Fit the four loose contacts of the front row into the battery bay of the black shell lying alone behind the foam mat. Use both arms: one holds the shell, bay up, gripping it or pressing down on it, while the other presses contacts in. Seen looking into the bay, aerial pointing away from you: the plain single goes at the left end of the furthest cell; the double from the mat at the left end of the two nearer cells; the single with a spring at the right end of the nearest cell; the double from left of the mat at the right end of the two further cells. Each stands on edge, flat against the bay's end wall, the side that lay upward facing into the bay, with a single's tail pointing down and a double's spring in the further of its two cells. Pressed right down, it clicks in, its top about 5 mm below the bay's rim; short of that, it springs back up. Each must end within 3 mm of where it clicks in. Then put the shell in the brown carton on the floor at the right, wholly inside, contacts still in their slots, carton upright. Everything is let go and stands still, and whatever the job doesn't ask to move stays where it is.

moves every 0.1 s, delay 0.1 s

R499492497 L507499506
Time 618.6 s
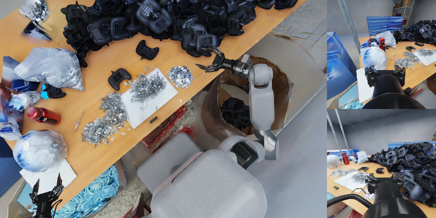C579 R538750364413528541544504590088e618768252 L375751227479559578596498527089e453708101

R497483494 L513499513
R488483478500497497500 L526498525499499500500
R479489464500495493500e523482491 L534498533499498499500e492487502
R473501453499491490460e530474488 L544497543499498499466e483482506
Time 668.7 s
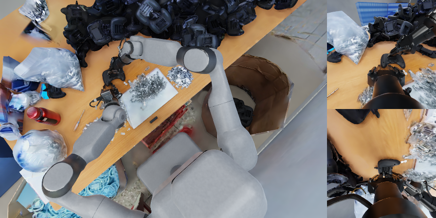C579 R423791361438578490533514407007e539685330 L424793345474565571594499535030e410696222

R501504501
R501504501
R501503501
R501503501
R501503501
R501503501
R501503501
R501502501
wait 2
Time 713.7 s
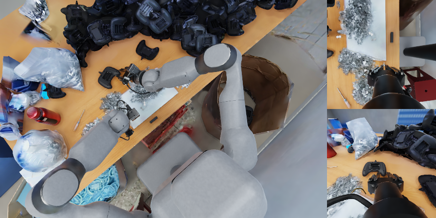C579 R431791358431564534547503588032e557687334 L454792279502600498567498426008e425653222

L496503498499474501500
L497503499500477501500e515490509
L499501500500487501500e513491506
L497499500
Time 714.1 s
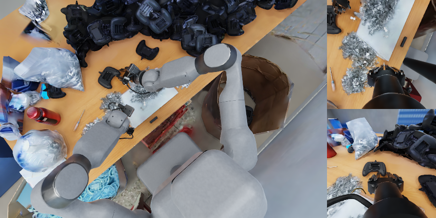C579 R431791358431564534547503588032e557687334 L454793278502600498589497454008e431648225

hold
hold
L501498500500500500510
L501497500500500499510
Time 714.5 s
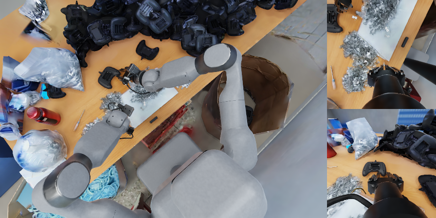C579 R431791358431564534547503588032e557687334 L453793278501600498590499456008e432647225

L501495499504500498508e507488494
L500492499507500497500e504485486
L498493496514500493500
L499496497521500489500
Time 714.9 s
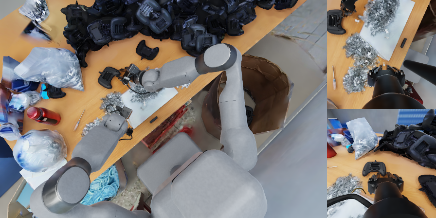C579 R431791358431564534547503588032e557687334 L453791280505600508590499455017e431645220

L500499491524499487500
L503499491527500486500
L503502490525499485500
L504504490523499485500
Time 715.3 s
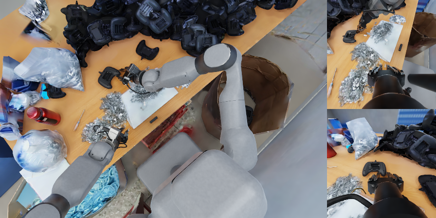C579 R431791358431564534547503588032e557687334 L452789281520589541589501454017e417650198

L502504492519499488500
L501506492515498490500
L500505497511499494500
L498507496507499496500
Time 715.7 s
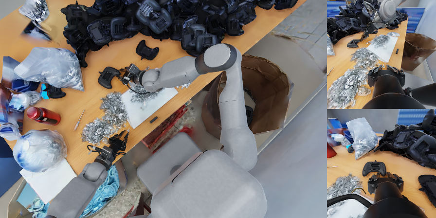C579 R431791358431564534547503588032e557687334 L454790278535567566589499454017e406665180

L499503499504499498500e496513491
L499503499e498507494
hold
hold
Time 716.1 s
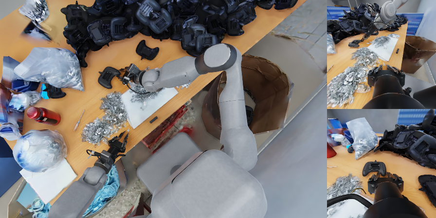C579 R431791358431564534547503588032e557687334 L453791278535563570589499455017e405670177

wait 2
L499501499
L499503497
L499503498
L499503500
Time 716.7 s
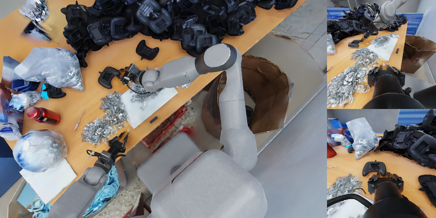C579 R431791358431564534547503588032e557687334 L453792277535563570589499455017e404670177

L500502501
L500502502
L501501502
L501501502
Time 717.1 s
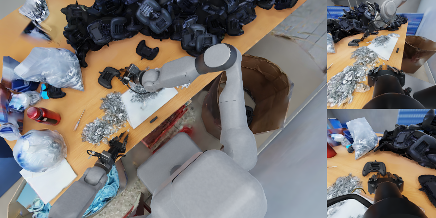C579 R431791358431564534547503588032e557687334 L453793277535563570590499455017e404671177

L501501502
L500502502
L500502501
L500500500
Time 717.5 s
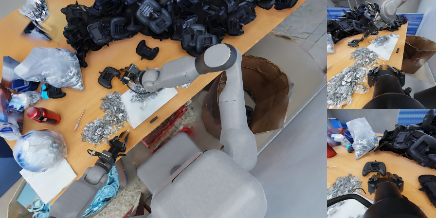C579 R432791358431564534547503588032e557687334 L453793278535562570589499455017e404672178

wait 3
L500501501
L500502501
L500502501
hold
L500502500499500500495
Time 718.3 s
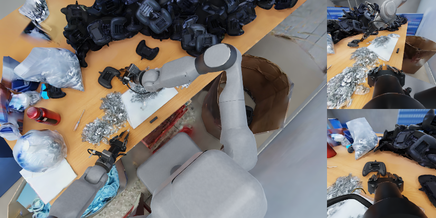C579 R432791358431564534547503588032e557687334 L454793279536562570589499455017e404672179

L500502500499500500495
L499501499500501500494
L499501499500500500495
L500502499500500500495
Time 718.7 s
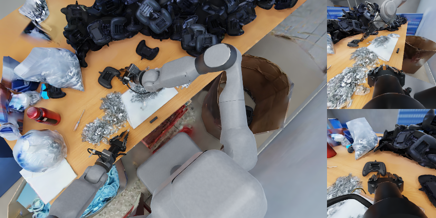C579 R432791358431564534547503588032e557687334 L454793279536562570589499455012e404672179

hold
hold
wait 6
L499492501500501501500
L498482502500502503500
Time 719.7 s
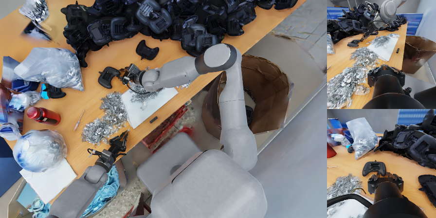C579 R432791358431564534547503588032e557687334 L454793279536562569589499454007e404671179

L497476507504509511500
L497477510508517517500
L496482511509521521500
L494484512509522524500
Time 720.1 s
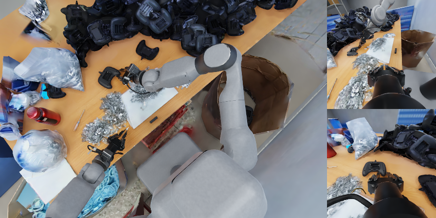C579 R432791358431564534547503588032e557687334 L453786281536565567578518440007e407664179

L494486513510522524500e507485507
L494487513510523523500e506489506
L493488513510523522500
L493488515511523523500
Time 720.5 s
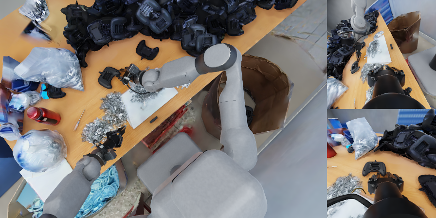C579 R432791358431564534547503588032e557687334 L451782284536568563541549423007e410658183

L494490514510524522500
L495490513510524522500
L494490515511524522500
L495491514510525521500
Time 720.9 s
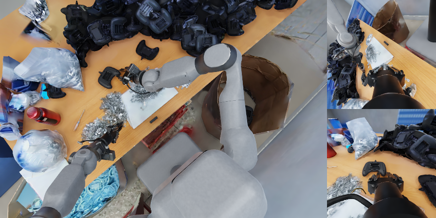C579 R432791358431564534547503588032e557687334 L448779289536571561493567426007e413653188

L494491514510525521500e503496506
L494490515510525521500e502498505
L495490516511525519500
L495492516511525519500
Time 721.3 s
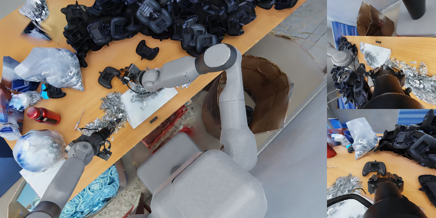C579 R432791358431564534547503588032e557687334 L446776294536573558447567448007e414651192

L494494515510525519500
L494494517510526519500
L493494518510526519500
L493494519510526518500
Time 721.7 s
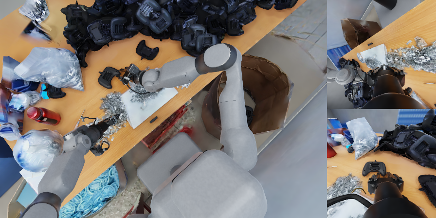C579 R432791358431564534547503588032e557687334 L444774300537575555416552485007e417650198

L492493521511526518500
L490494522511526518500e504502517
L489494529510527517500e505505523
L487493537511527517500
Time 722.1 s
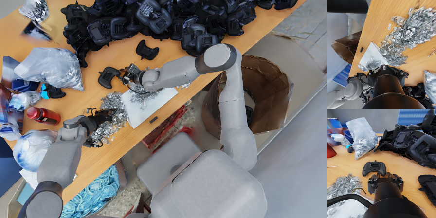C579 R432791358431564534547503588032e557687334 L441772308538577551408527528007e419650206

L481495550507516511500
L478497557502504503500
L476502562
L477505562
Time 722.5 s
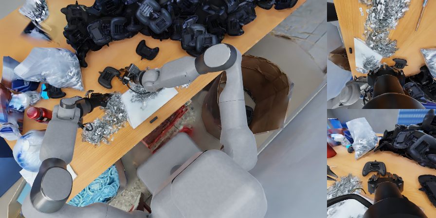C579 R432791358431564534547503588032e557687334 L435771327539578549413513548007e422657221

L480511559e502547538
L482515556e503553536
L489518545
L493520536
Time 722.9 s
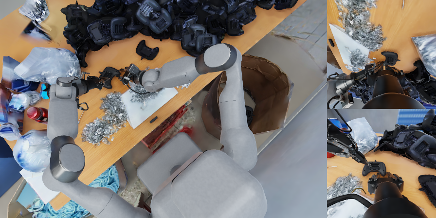C579 R432791358431564534547503588032e557687334 L428777349539578549413513548007e424675237

L496518522
L498515513
L499506506e497513500
L500500502e496506497
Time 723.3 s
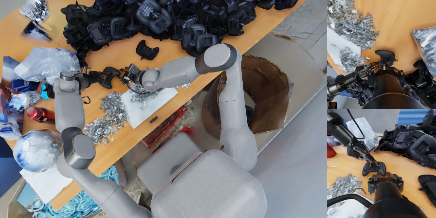C579 R432791358431564534547503588032e557687334 L427785357538578549413512548007e427686244

L501495503
L500497502
L501497502
L500497502
L500497501
L500497501
L501498501
L500497502
L500497502
L500498501
L500498501
L501498501
L501498501
L500498501
L500498501
L500498501
L500498501
L500498501
L500498501
hold
L500499501500500502500
L501500501499500503500
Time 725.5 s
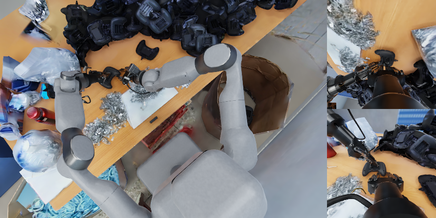C579 R432791358431564534547502588032e557687334 L427785357538578550413512548007e426688243

L502502501498501503500
L502503501497501504500
L500504500498500503500e497505498
L499505500e493509495
